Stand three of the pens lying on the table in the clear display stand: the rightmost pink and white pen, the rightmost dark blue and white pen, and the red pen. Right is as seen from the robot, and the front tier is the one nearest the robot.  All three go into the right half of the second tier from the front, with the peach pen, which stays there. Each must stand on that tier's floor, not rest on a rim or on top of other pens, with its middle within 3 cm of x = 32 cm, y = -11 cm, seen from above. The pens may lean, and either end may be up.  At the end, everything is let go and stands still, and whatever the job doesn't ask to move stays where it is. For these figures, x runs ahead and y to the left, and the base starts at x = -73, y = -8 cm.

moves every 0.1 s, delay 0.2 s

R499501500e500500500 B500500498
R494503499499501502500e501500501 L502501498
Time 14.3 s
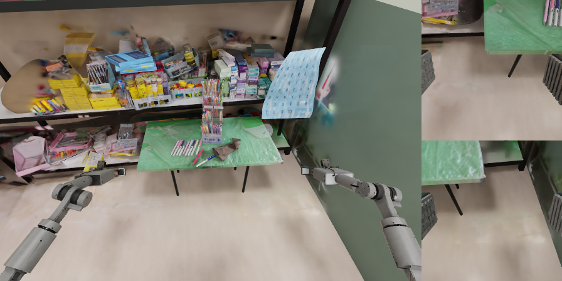C545 R611685389501566575600499499083e612634253 L388686389500566575600498502082e387634253 E500545

R489505498498501504500e501500503 L501501498
R485506499497501506500e501500505
R481509498496502507500e502499507
R478511496495503508500e502499508 L501501499
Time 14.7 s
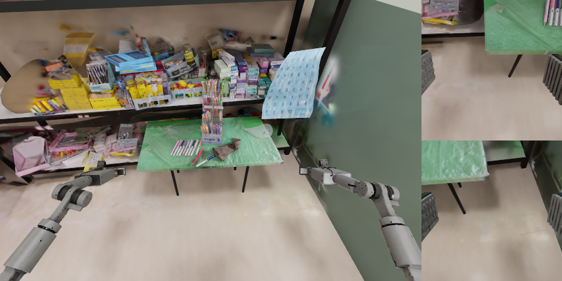C545 R607687389499568574600504497082e612634255 L388686389500566575600498502082e387634253 E500545

R475512495493503509500e502499510
R473513493492504510500e502498512
R472513492492505510500e503498512
R472514490491506509500e503498513
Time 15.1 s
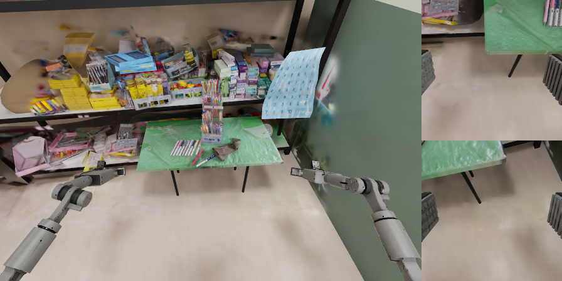C545 R595693386493575565598519489082e613634260 L388686389500566575600498502082e387634253 E500545

R472515488490507509500e502497514
R473515486489508509500e502497514
R476515484489509507500e503496515
R478514483489510506500e503496515
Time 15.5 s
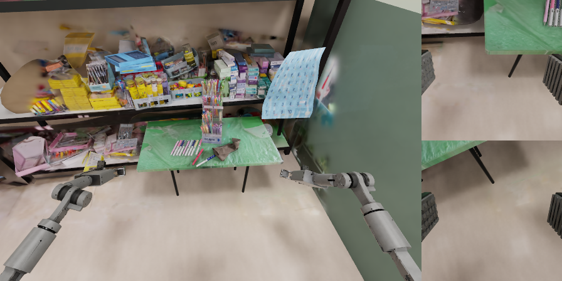C545 R583700380489584553592529473082e614632266 L388686389500566575600498502082e386634253 E500545

R481514481488510505500e503496516
R486513481489511504500e503495516
R489512480489513502500e504495516
R493511479489514501500e503494517
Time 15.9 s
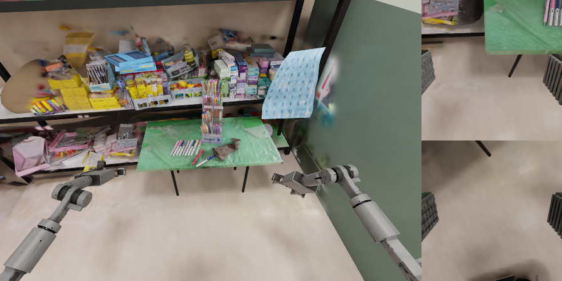C545 R576705373490591541584529455082e614631272 L388686389500566575600498502082e386634253 E500545

R497509479490514500500e503494516
R502508480491514497500e503494516
R505506481492515496500e503493516
R508504483494515496500e503493515
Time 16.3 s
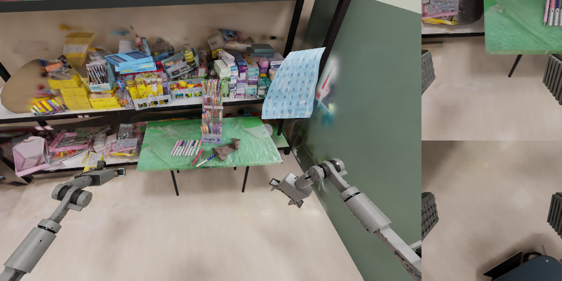C545 R576710362501597526569518430082e616628280 L388686389500566575600498502082e386634253 E500545

R512503484495514495500e503493514
R514502485495515494500e502493515
R515500488497515493500e502493515
R516498489498513493500e502493513
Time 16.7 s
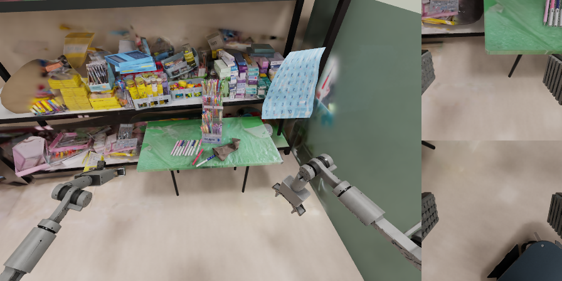C545 R581711355514598516552507415082e616625286 L388686389500566575600498502082e386634252 E500545

R516498490499512493500e502494511
R516497492500512493500e502494511
R515496493500511494500e502494510
R514496495501509494500e502495508
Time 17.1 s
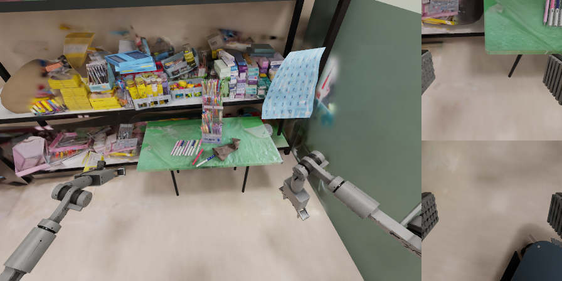C545 R588710351527596511535501406082e617622291 L388686389500566575600498502082e386634252 E500545

R513497496501507495500e501496506
R510497496501506496500e501497505
R507498497501505497500e501497504
R504500498e501499502
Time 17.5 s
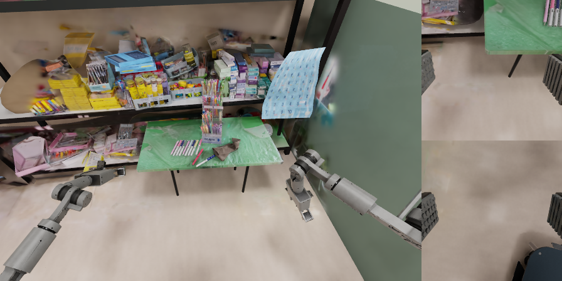C545 R593708350535593509525501403082e617621293 L388686389500566575600498502082e386634252 E500545

R502500499e501500501
hold
hold
hold
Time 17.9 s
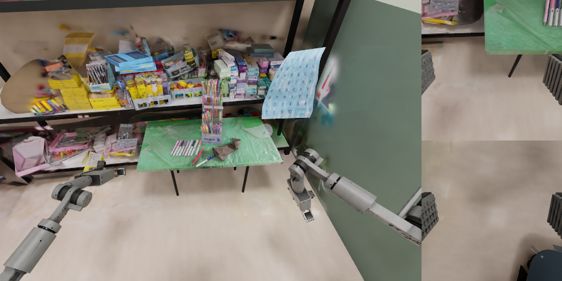C545 R594708350536593509523501403082e617620295 L388686389500566575600498502082e386634253 E500545

R501501498
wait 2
B504503504
B508505508
B512508512
B515510513
B516510514
B516510514
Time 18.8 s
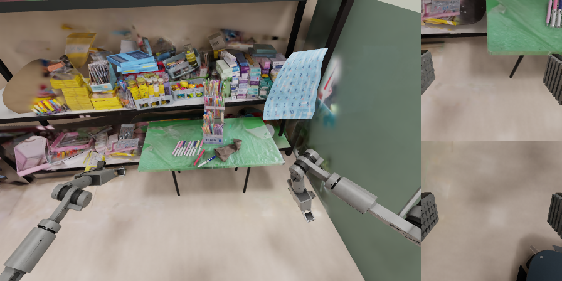C545 R594706353536593509524500403082e618618298 L387684389499566575600498503082e388632253 E500545

B516510514
B515510514
B515510514
B515510514
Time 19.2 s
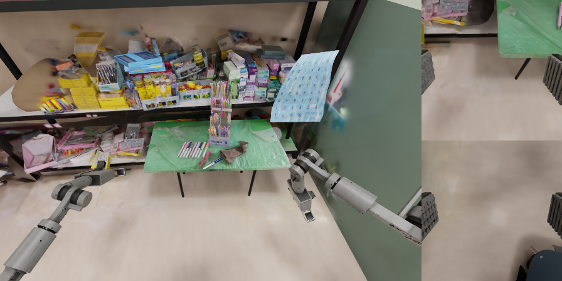C545 R597705354536593509523500403082e620617298 L390683392500566575600498502082e389631256 E500545

B516510514
B516510514
B516511514
B516511514
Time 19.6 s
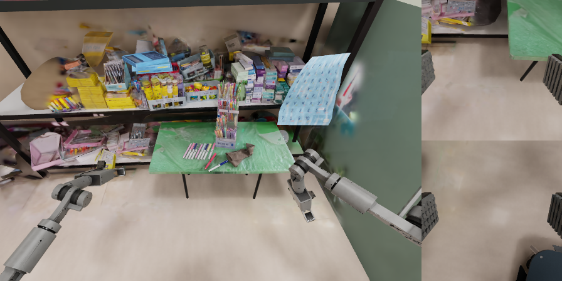C545 R595704352536593509524500403082e619617297 L388682389499566575600498503082e388631252 E500545

B516511514
B516510514
B516510514
B515510515
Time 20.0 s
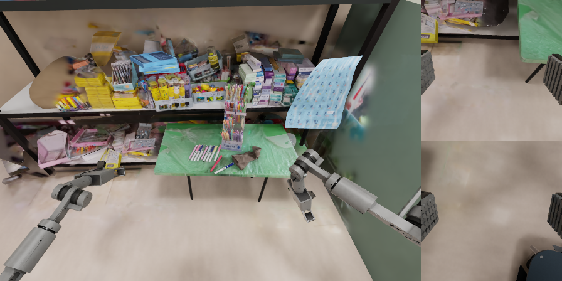C544 R594704354536593509523500403082e618617298 L388682392500566575600498502082e387630256 E500545

B515510515
B515510514
B516510514
B516510514
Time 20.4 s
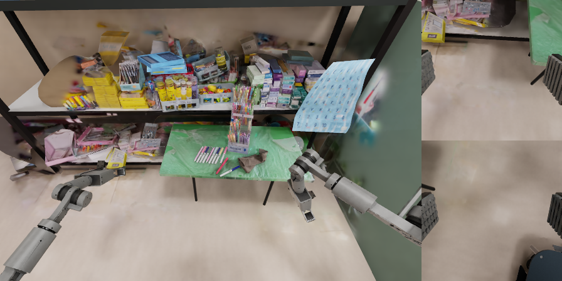C544 R595703349536593508521500402082e618615293 L389681391501566575600498500082e386629255 E500545

B516510514
B516510515
B516510514
B516510514
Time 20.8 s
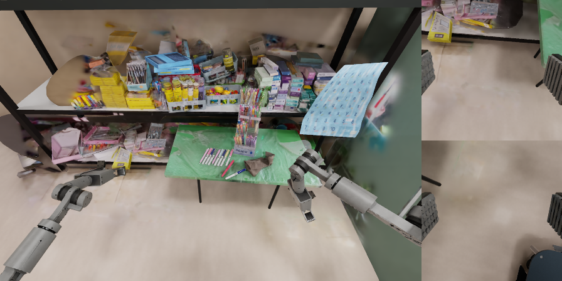C545 R595702356536593509523500403082e619615300 L389680394500566575600498502082e388629258 E500545

B516510514
B516510515
B515510515
B515510514
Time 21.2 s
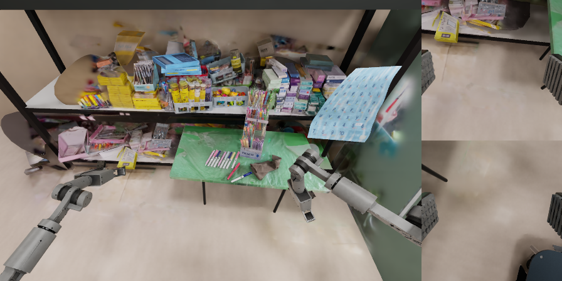C545 R591709348536593509523500403082e615621293 L385687388500566575600498501082e383635252 E500545

B515510514
B516510514
B516510514
B516510514
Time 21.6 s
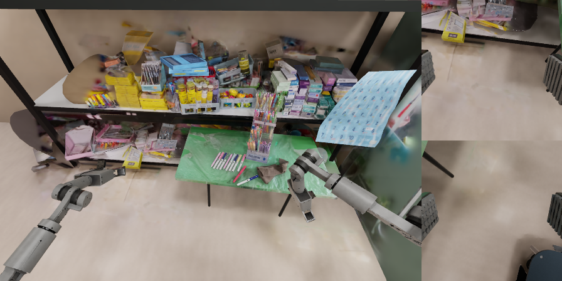C545 R590705355536593509524500403082e614618300 L383683392499566575600498503082e383632256 E500545

B516510514
B516510514
B516510514
B516510515
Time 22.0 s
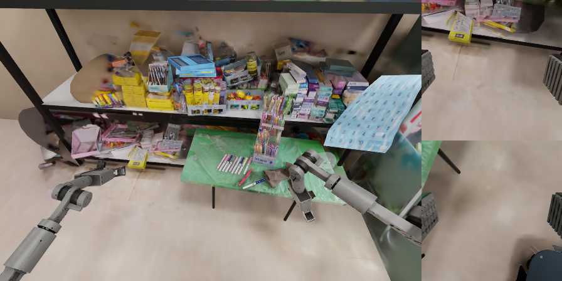C545 R594708353536593509523500403082e618621297 L388686392500566575600498502082e387634256 E500545

B516510515
B516510515
B516510514
B516510514
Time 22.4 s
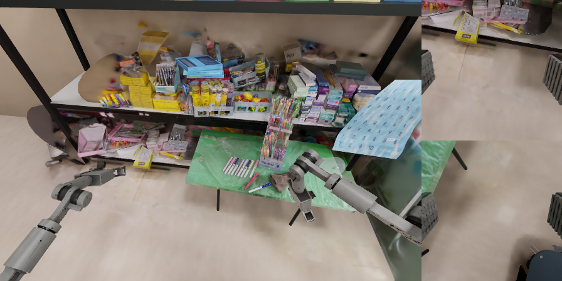C545 R593705354536593509523500403082e617618298 L387683392500566575600498502082e386632256 E500545

B516510514
B515510514
B515510514
B515510514
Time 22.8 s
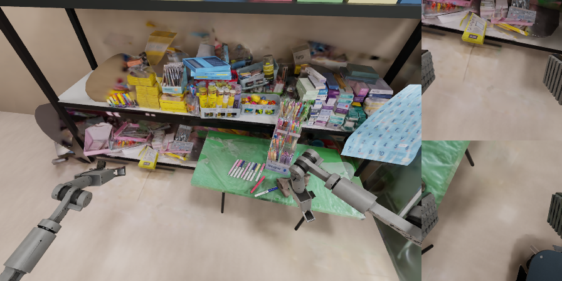C544 R595706356536593509524500403082e619619300 L388684393499566575600498502082e388632257 E500545

B516510514
B516510514
B516510515
B516510514
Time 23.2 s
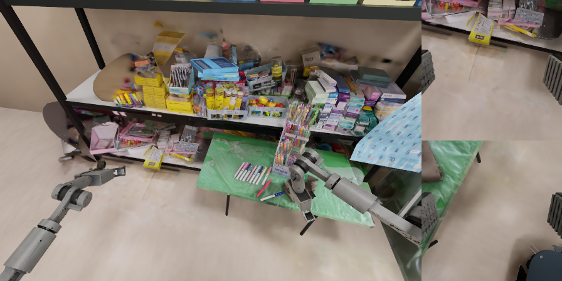C545 R595706353536593509523500403082e619619297 L389684392500566575600498501082e387632256 E500545

B516510514
B516510515
B516510514
B516510514
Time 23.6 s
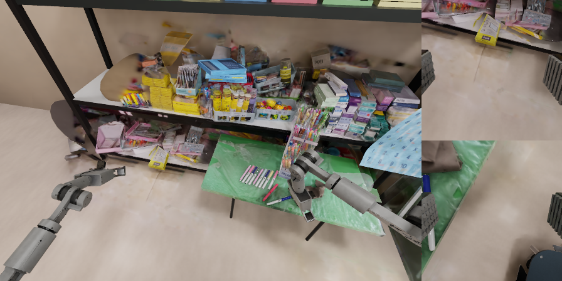C545 R594706352536593509524500403082e618618297 L387684389499566575600498503082e387632253 E500545

B516510514
B516509515
B516509515
B516509514
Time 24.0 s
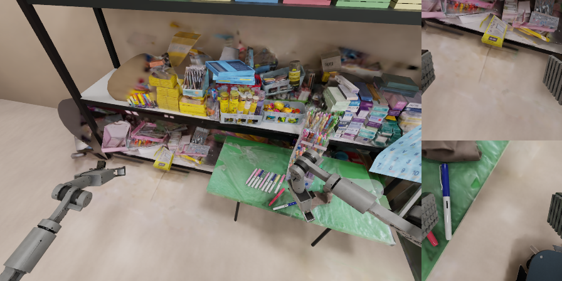C545 R594706352536593509523500403082e618618297 L388684390500566575600498502082e387632254 E500545

B516510514
B516510514
B516510514
B516510514
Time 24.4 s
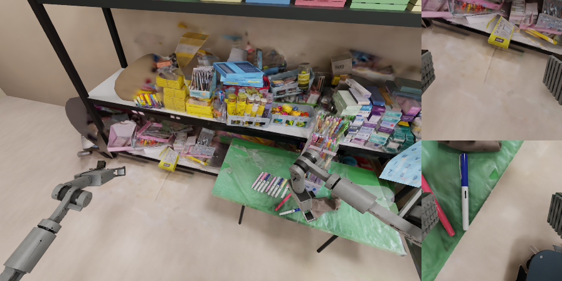C544 R593702356536593509524500403082e617614301 L386680393499566575600498503082e386628256 E500545

B516510515
B511507510
B507504506
hold
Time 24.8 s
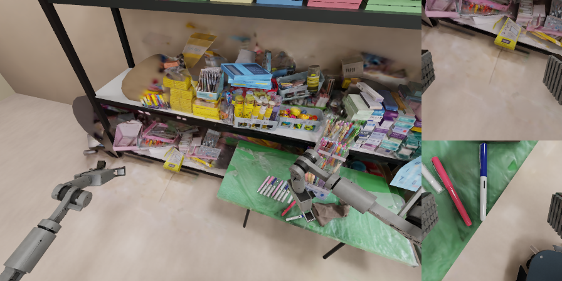C544 R593705354536593509523500403082e617618297 L386683393500566575600498502082e386632256 E500545

hold
hold
hold
R499506503e494502499
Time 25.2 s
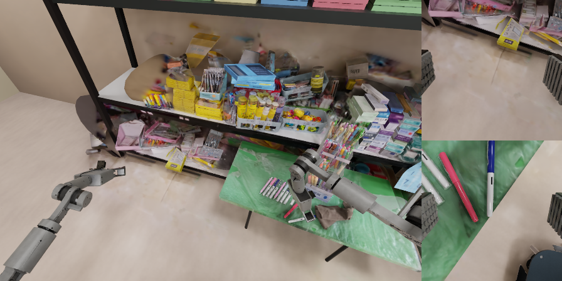C546 R597706345536593508522500402082e619619288 L391684386501566575600498500082e388632250 E500545

R497521507501502500500e482507495
R495537506501503500500e471512491
R494546499e466513488
R493543490498501500500e468511488
R494529488e478507492
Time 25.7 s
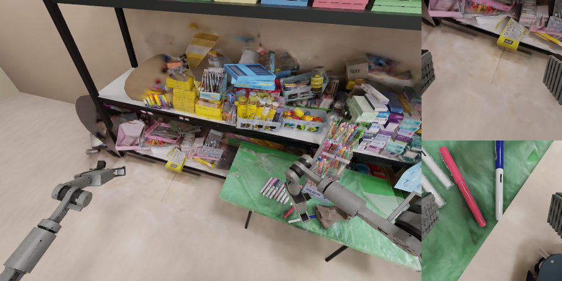C545 R595722351537592509519502402082e608622290 L390684392502566575600498500082e386632256 E500545

R496512494e491503497
R499502498
hold
hold
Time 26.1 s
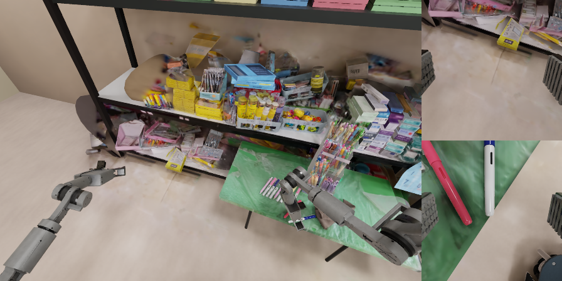C545 R594727349537593507518500402082e602624288 L390684392502566575600498500082e386632256 E500545

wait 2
R498504500500500500460
R497508500499500500460
R498508499499500500460
R499507500500500500468
R499506500500500500488
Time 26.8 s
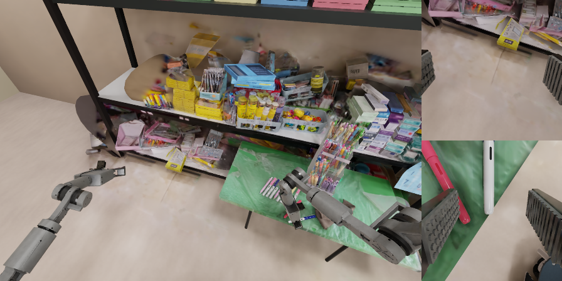C545 R593730349537593506518500402035e601624288 L390684392502566575600498500082e386632256 E500545

R500505500
R500506500
R500506500
R500506500
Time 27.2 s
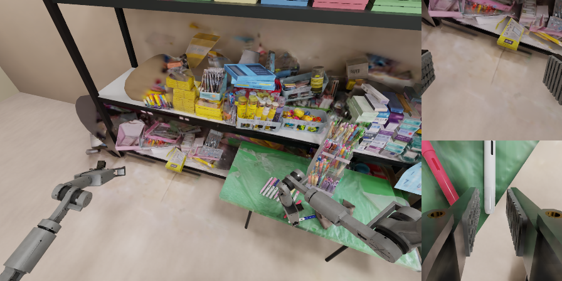C545 R593732349537593507519499402022e599624289 L390684392502566575600498500082e386632256 E500545

R500506500
R500505500
R499504500
R499504499
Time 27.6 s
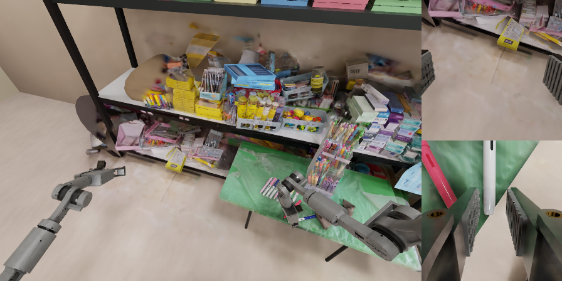C545 R593735349537593506519499402022e598623290 L390684392502566575600498500082e386632256 E500545

R500504499e503498504
R500504499e503498504
R500503500
R500503500
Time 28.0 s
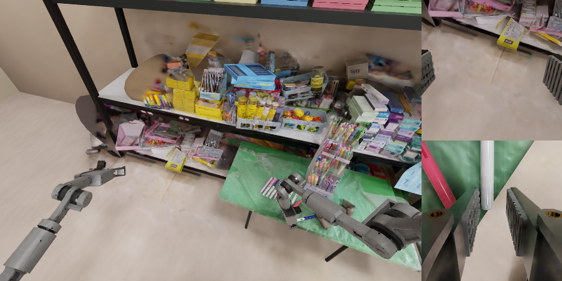C545 R592737348537593506519499402022e598623290 L390684392502566575600498500082e386632256 E500545

R500502500
R500501500500500500492
R500501500500500500492
R500501500500500500490
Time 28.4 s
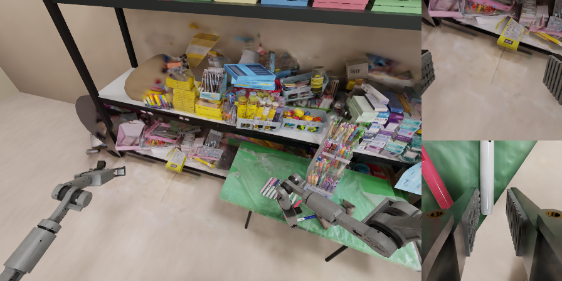C545 R593738348537593507519499402021e598623291 L390684392502566575600498500082e386632256 E500545

hold
R500501500500500500494
R500501500500500500495
hold
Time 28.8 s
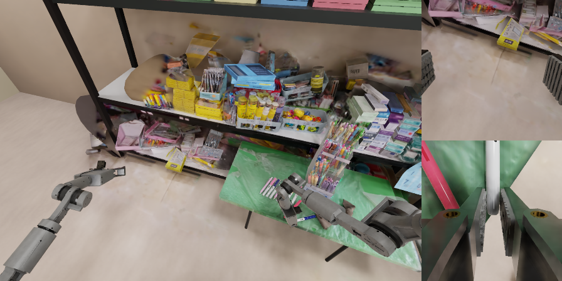C545 R593738349537593507519500402011e597623291 L390684392502566575600498500082e386632256 E500545

hold
hold
R500495500
R500489500
R498487500
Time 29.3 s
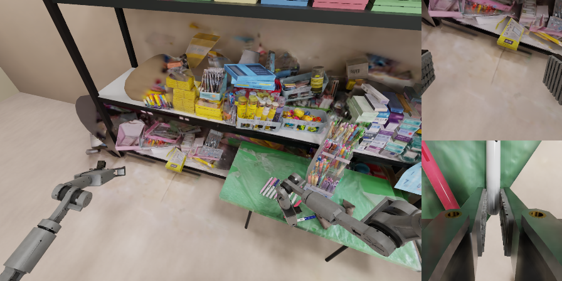C545 R592736348537593506518499402010e598623291 L390684392502566575600498500082e386632256 E500545

R499487501
R499487501e511499501
R499491501e509499502
R501491501
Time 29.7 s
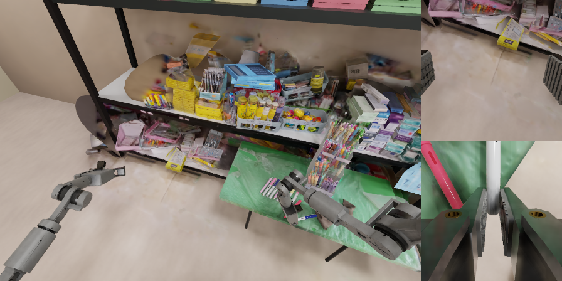C545 R592731348537593506518499402010e601623290 L390684392502566575600498500082e386632256 E500545

R499487500
R498486501
R499492501
R500497501
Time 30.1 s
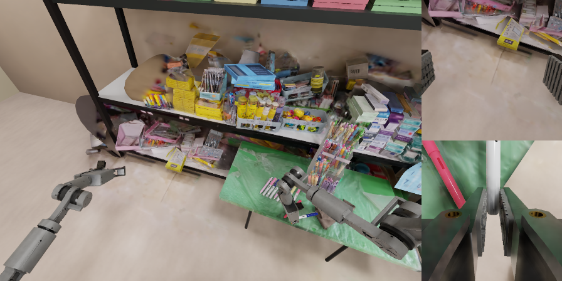C545 R591726348537593506519499402010e603623290 L390684392502566575600498500082e386632256 E500545

hold
hold
hold
R499501499500502501490e501501499
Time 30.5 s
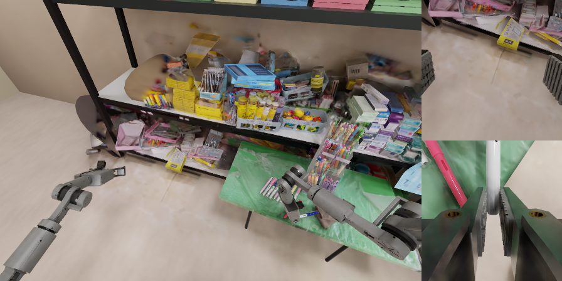C545 R591725348536593506518500402010e605623289 L390684392502566575600498500082e386632256 E500545

R498502495500506504490e504502496
R496503490499512508490e507504492
R495502486499519511490e509505488
R494500486499524514490e511506484
R495497489499527516490e513507481
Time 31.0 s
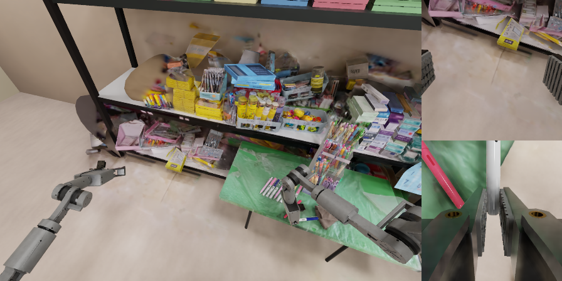C545 R589726344526596500500500400010e607624286 L390684392502566575600498500082e386632256 E500545

R497492493500531517490e515507479
R503486499501534518490e517507476
R510479507503536519490e519506474
R520472513504536518490e520505472
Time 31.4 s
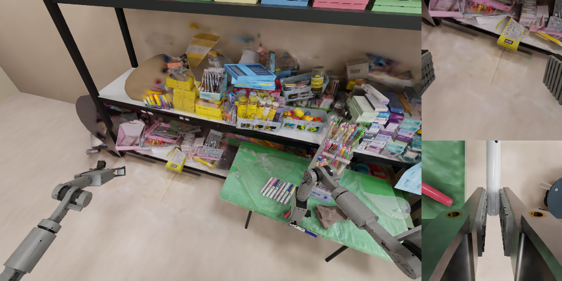C545 R587721342493600495449493414010e614627276 L390684392502566575600498500082e386632256 E500545

R530465516505535517490e520504472
R540459518507535516490e520503470
R549454517508532514490e521501470
R554449515509529512490e520499471
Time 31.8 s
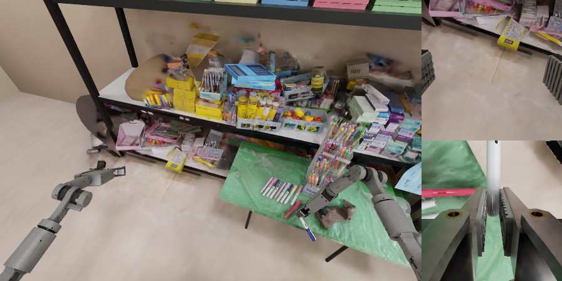C545 R598707348471595512418482446010e621629266 L390684392502566575600498500082e386632256 E500545

R558445511510527511490e519498471
R557445506510523509490e518497472
R553445501510519507490e517496474
R546449497509516505490e515495477
